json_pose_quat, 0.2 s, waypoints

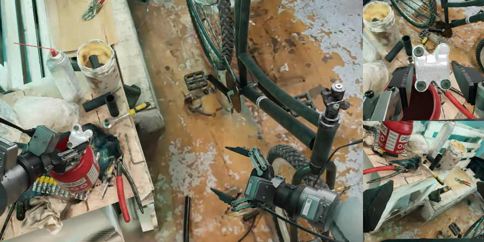R 489 -42 261, 37 85 -37, 86 -17 47, 95. L 499 278 270, 72 -23 -66, -31 -95 -1, 46. Camera 181 -13 1063, 45 8 -89, 17 -99 0
{"right": {"position": [0.489, -0.042, 0.261], "rotation": [0.171, -0.549, -0.620, -0.534], "gripper": 0.095}, "left": {"position": [0.499, 0.278, 0.270], "rotation": [0.063, 0.898, -0.145, 0.410], "gripper": 0.046}}

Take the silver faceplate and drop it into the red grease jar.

{"right": {"position": [0.490, -0.042, 0.261]}, "left": {"position": [0.493, 0.302, 0.261], "rotation": [0.062, 0.899, -0.143, 0.409], "gripper": 0.025}}
